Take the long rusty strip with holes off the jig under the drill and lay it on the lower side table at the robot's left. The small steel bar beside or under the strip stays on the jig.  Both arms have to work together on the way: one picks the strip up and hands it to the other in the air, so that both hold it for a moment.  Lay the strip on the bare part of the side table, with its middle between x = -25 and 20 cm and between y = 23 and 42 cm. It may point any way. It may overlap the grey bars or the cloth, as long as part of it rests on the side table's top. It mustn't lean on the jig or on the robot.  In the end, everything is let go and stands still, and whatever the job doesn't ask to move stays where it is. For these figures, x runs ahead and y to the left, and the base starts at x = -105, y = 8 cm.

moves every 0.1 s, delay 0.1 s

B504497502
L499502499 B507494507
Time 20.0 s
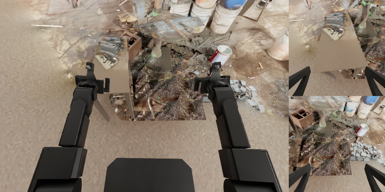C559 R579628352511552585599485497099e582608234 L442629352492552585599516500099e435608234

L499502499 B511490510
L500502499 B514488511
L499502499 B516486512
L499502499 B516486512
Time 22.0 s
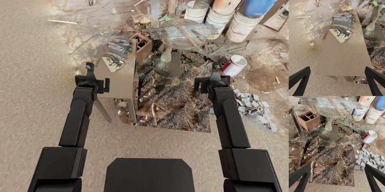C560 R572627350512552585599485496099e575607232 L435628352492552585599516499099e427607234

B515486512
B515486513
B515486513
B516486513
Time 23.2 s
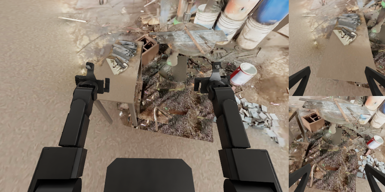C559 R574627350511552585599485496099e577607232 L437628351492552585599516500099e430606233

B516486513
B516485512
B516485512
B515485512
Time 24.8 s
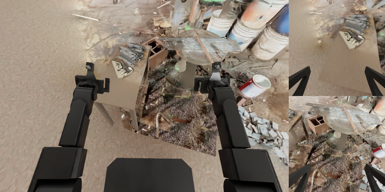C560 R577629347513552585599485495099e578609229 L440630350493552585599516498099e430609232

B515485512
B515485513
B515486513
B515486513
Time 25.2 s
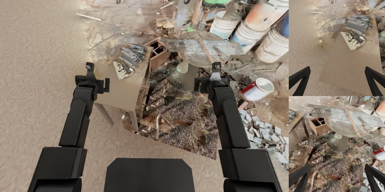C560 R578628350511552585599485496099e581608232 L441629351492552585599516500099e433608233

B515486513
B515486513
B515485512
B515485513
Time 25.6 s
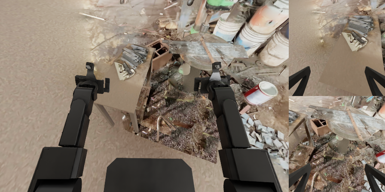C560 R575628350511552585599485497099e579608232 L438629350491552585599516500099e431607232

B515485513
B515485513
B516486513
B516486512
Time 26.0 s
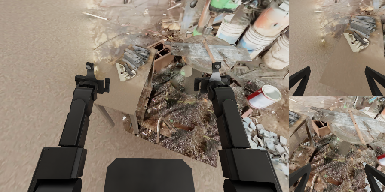C560 R573630352512552585599485495099e575610233 L436631354493552585599516499099e428610236

B515486512
B515486512
B515485513
B515485513
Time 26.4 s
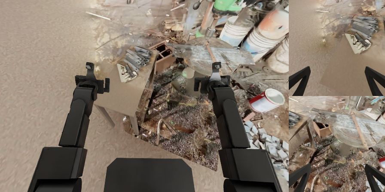C559 R576628351511552585599485497099e580608232 L439629351491552585599516500099e432607233

B515485513
B515485513
B515486513
B515486513
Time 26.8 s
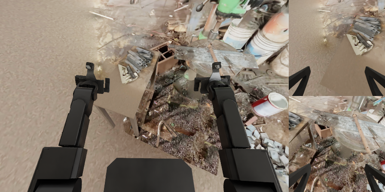C560 R575626349512552585599485496099e577606231 L438627351492552585599516499099e430606233

B515486512
B515486513
B515485513
B515485513
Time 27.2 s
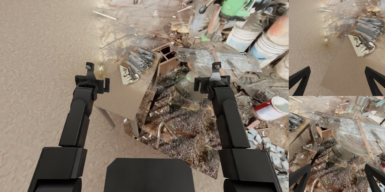C559 R579626354512552585599485496099e582606236 L442627356492552585599516499099e434605238

B515485513
B515485512
B515485512
B515485512
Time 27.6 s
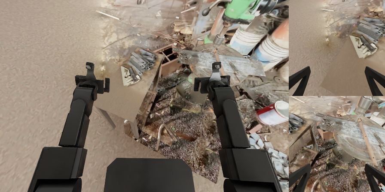C560 R575626352511552585599485496099e578605233 L438626352492552585599516500099e431605234

B515486513
B515486513
B515486513
B515486513
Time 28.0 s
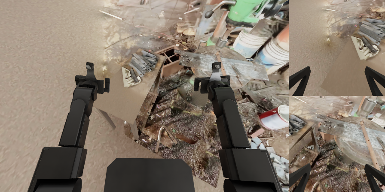C561 R576629347511552585599485496099e579609228 L439630348492552585599516500099e431609230

B515485513
B515485513
B515485513
B515485512
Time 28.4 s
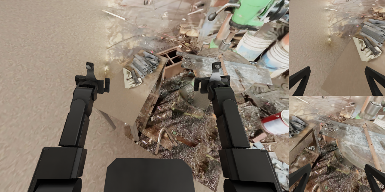C560 R575626351511552585599485497099e579605232 L438626351492552585599516500099e431605233

B511489509
B507492505
B504495502
hold
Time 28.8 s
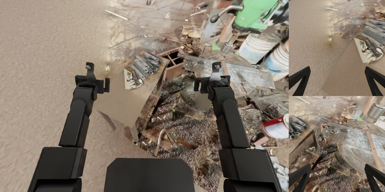C559 R576627344514552584599485493099e575606225 L439627349495552585599516497099e427606231

hold
hold
hold
R505503500499500500460
R510505501499500501460
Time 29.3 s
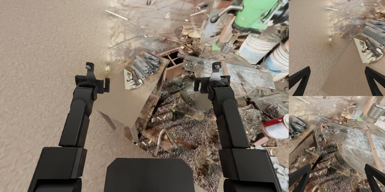C559 R576627344514552585599485493092e575606225 L439627349495552585599516497099e427606231

R523508502497501502475
R538512503495502502500
R533507505497502500500
R532508505497502500500
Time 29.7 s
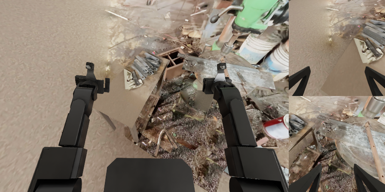C559 R583629343512555583599488494058e579605226 L439627349495552585599516497099e427606231

R531512504496501503500
R537514504495501502500
R545512504495502501500
R543512505495502502500
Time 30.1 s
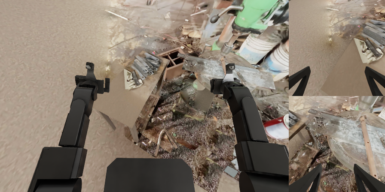C559 R594634344510560579599491495059e586602228 L439627349495552585599516497099e427606231

R539513505495502502500
R540513504495502502500
R540513504495502502500
R538512503495503502500
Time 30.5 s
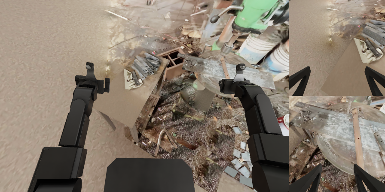C559 R607639345508565575600494495059e593598232 L439627349495552585599516497099e427606231

R527508502497502502500
R520507502497502502500
R519507502497501502500
R520504503
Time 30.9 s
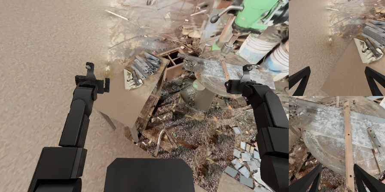C559 R616643345507569572600497494059e598594236 L439627349495552585599516497099e427606231

R521503502499502500500
R515504501498502501500
R510503502
R508500502
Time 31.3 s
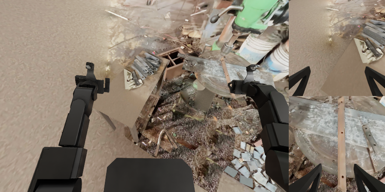C559 R621645345507571570600497493059e601592238 L439627349495552585599516497099e427606231

R510500502
R510500502499500501500
R512500502
R512499503
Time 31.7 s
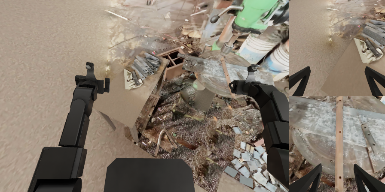C559 R624645345506571570600498493059e602591239 L439627349495552585599516497099e427606231

R507500501
R503501501
R502499501
R502499501
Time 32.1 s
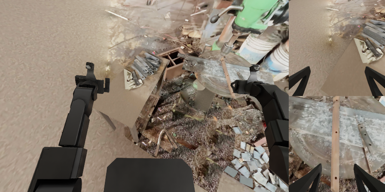C559 R626646345506572569600499492059e603590240 L439627349495552585599516497099e427606231

R502499502
R502499502
R502499502
R501498502
R501498502
R501498502
R502498501
R501498501
R501498501
R501501502
R501505502
R500515501499501500500
R499520500
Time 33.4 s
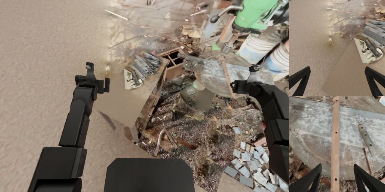C559 R626647346506571570600499492059e603590241 L439627349495552585599516497099e427606231

R498518499
R497516499
R496515501
R495515502
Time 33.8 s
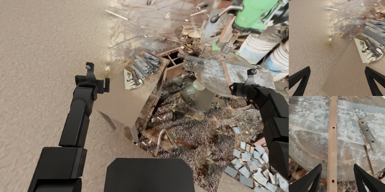C559 R627652346507571570600498491059e603589243 L439627349495552585599516497099e427606231

R494514501
R494511500
R495510500498500500496
R495509501
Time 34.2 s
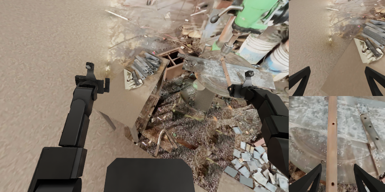C559 R627656346508572569600498491058e603588246 L439627349495552585599516497099e427606231

R495508503
R495507502
R495507500
R495505500
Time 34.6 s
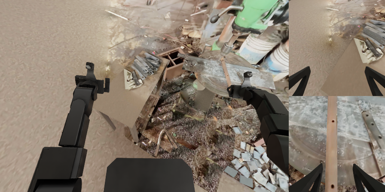C559 R627658346508572569600498491055e603587248 L439627349495552585599516497099e427606231

R495504501
R495504501500499501460
R495504500500499501460
R496504499499500500460
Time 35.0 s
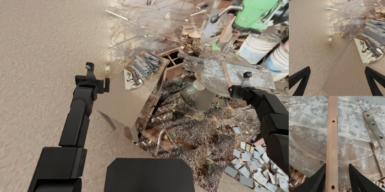C559 R627658346507572569600498491030e602587248 L439627349495552585599516497099e427606231

R497503499499500500480
R497503500499500500480
R497503500499500500480
R496503500
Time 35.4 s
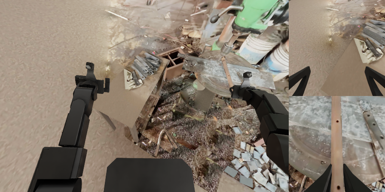C559 R627658347507572569600498491020e602587248 L439627349495552585599516497099e427606231

R496503500
R496503500
R496503500
R496503500
R496503499
R496503499
R497503499
R497503499
R497503499
R497503499
R497503499
R497503499
R497501498 L500500500500500500461
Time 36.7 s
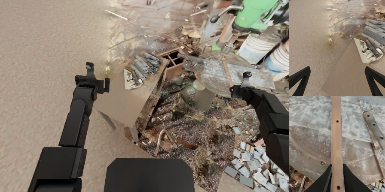C559 R627658347508572569600498491020e602587248 L439627349495552585599516497099e427606231

R497499498 L500500500500500500461
R499491499 L502500500500502500476
R501488495 L504500500500504501500
R503486485 L508498499500508502500
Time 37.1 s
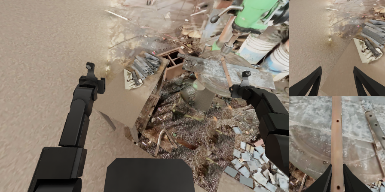C559 R625657346507574567600498492020e602588246 L439627349496552585599516495058e427606231

R504483479503499500490 L512497498500512503500
R505484472504498499490 L514495497500513504500
R505485470504498499490 L515495496500513503500
R508485469504499499490 L515496496500513503500
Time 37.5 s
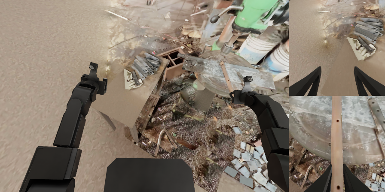C559 R622657335504575566600500494020e601593234 L444626348507553585596520480059e422604232

R510484469504499498490 L513496497500513503500
R510483468504499498490 L514495497500513503500
R509482470505498498490 L513494498501512504500
R506480472505497498490 L516493498501513503500
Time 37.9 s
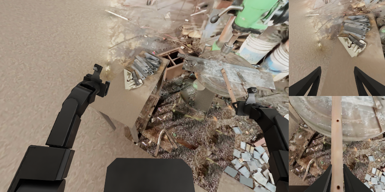C559 R621658320503576565600500495020e601595218 L449627346519554582590523463059e416602232

R504479473505496498490 L518491499501515503500
R504480481505496497490 L513491501501512503500
R493478494506492496490 L513491501501513503500
R480476503507487496490 L519492498501517503500
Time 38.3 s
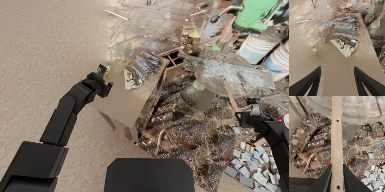C559 R618658307500576565600500501020e601594206 L455625344532556577581527447059e411599235

R472472514508483495490 L518493499501517504500
R470475515507482495490 L516494499500515504500
R480479512505488496490 L511497500500511503500
R480478514505488496490 L511499499499511503500
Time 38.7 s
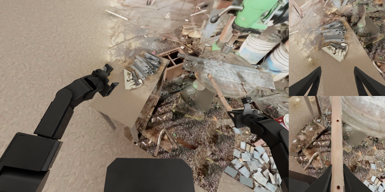C559 R606654309488573567598496521020e603593204 L462622343546556569566531431059e406595241

R474477516507485495490 L512501497498514504500
R477477517507487496490 L510499499499511503500
R476474520507487497490 L508498500500510503500
R474473521507485496490 L513501497499513504500
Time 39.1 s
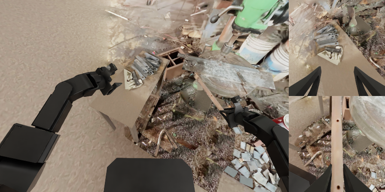C559 R595652311480573566592491538020e604592206 L467620342555558560552533421059e404592247

R479474520507488497490 L509501499499511504500
R476475519508487498490 L509498501500511503500
R472476517507485497490 L510501497499513504500
R477478516506488497490 L508502499499510504500
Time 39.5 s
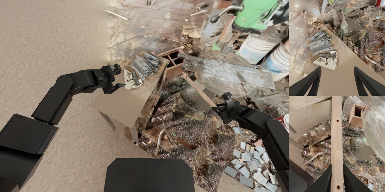C559 R585649314471571564583486553020e605592211 L473619340563560549535534413059e403588253

R476475519507488497490 L508500500499510504500
R472476518507485497490 L510501498499513505500
R475477517506487498490 L507501501500511505500
R475476517506487498490 L507500501500510504500
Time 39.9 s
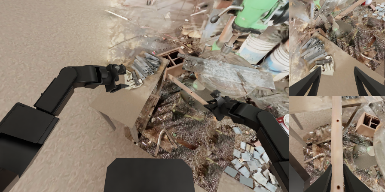C559 R573646318462571559571482568020e606592217 L479618339568563538518535408059e403585260

R473478516506486497490 L509502497499513505500
R475478515506488499490 L508502499499511504500
R474477516507487499490 L509499501500510504500
R471478516506485497490 L512501498499513505500
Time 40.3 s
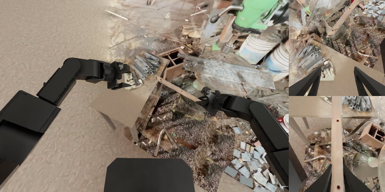C559 R563643321455571554558477578020e606591225 L483617338570566526501536407059e403580267

R473479515505488499490 L511501499499511503500
R474479516506489499490 L513501502500508502500
R473482512505488499490 L514505498499508503500
R470482512505488500490 L516505497499508503500
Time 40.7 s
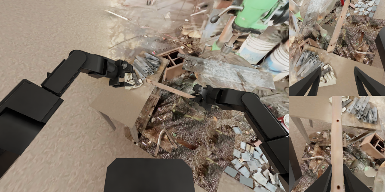C559 R554639325450572547542472587020e605590233 L486617337570569516486536408059e405577274

R481484512504493501490 L510502500500504502500
R487487510503494501490 L507504501
R490489509503494500490 L508507500
R488488509503495500490 L510508499499501500500
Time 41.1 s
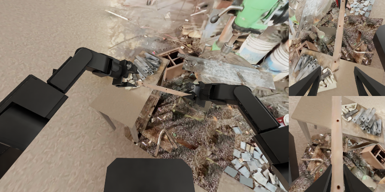C559 R546637327446572543531470590020e604589240 L490617336570570513481536409059e408576277

R487487509503495502490 L509507499
R489488508503496501490 L506507499
R493489508503497501490 L505505500
R492489507503497501490 L506506499
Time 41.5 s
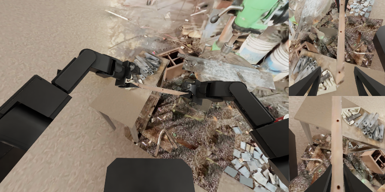C559 R542636328444573540525469592020e603589243 L493618336570570512480535409059e409576277

R491488507503496501490 L506506499
R491488508503496501490 L506507499
R494489508502498502490 L504506499
R497490507 L503505499
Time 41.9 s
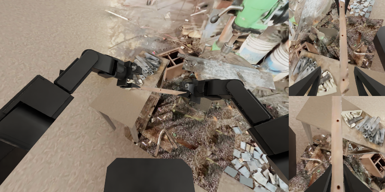C559 R540635328443573538520468593020e602588246 L494619336570570512480536409059e411577277

R499491506 L502504499
R499490506 L502504499
R499490506 L502505499
R499490506503500502490 L502505499
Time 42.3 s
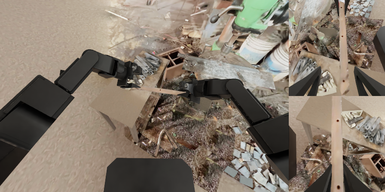C559 R540636329443573537520468593020e602588246 L494619336570570512480535409059e411577278

R499491505 L501503499
R500494503 L501503499
R500494503 L501502499
R501494502 L501502500
R501494502 L501502500
R500494502 L501503499
R500494502 L501502499
R500494502 L501502500
R501494502 L501502500
R501494502 L501502499
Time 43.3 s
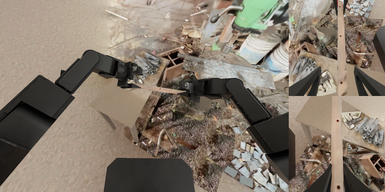C559 R539635329442572538521467592020e602588246 L494620336570570512480535408059e411577278

R502496502 L501502499
R502496502 L501502500
R502497502 L501502500
R502497502 L501502499
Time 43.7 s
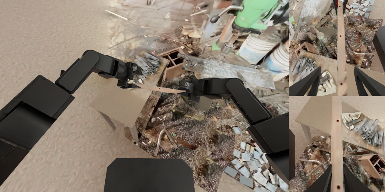C559 R539634329442571539520467592020e602588246 L494620336570570512480535408059e411577278

R502497502 L501502499
R502497502 L501502499
R502497502
R502497502 L501502500
R501497502 L501502500
R501498501 L501502499
L501502499
L501502499
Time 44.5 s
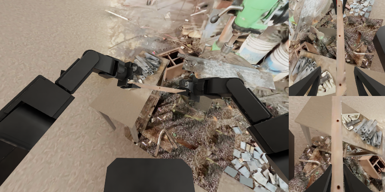C559 R539633330441571539521466592020e602588246 L494620336570570512480535408059e411577278

L501502500
L501502500
L503505500
L504508500
L508516500499500502500
L509520500
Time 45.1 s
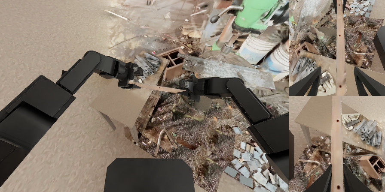C559 R539633330441571539521466592020e602588246 L495621337570571513480536409059e412577278

L509516498499500501500
L506514499
L504513501500500502500
L505514499
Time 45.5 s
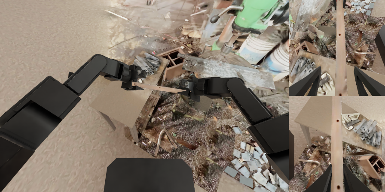C559 R539633330441571539521466592020e602588246 L498626337568572513480536409059e415578279

L505511500
L503509500
L502509500499500501496
L503509501
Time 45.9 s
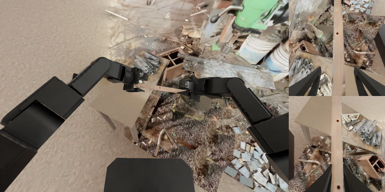C559 R539633330441571539521466592020e602588246 L499630337568572513480535409059e416579279

L503509500
L502507501
L501505502
L502503501
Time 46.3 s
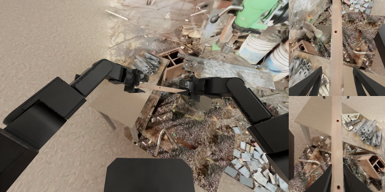C559 R539633330441571539521466592020e602588246 L499632337568572512480534408056e417579280

L502500501
L501500501501500501460
L501499501501500500460
L502499501501500500460
